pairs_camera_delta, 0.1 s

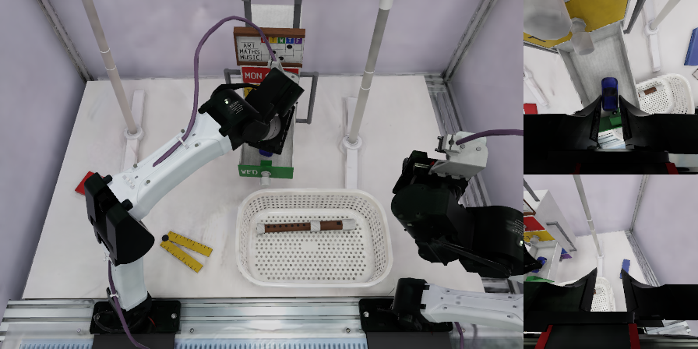R 282 -17 683, 19 -76 62, 98 17 -10, 47. L 17 -76 852, 21 -13 97, 93 32 -16, 32. Camera 944, -2 -51 -86

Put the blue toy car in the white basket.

R: position x=+29 y=-13 z=-29 rotation rx=+1.1 ry=+3.0 rz=+2.8 grip=+1 | L: position x=+5 y=-17 z=-31 rotation rx=+4.1 ry=+2.4 rz=-2.0 grip=-32
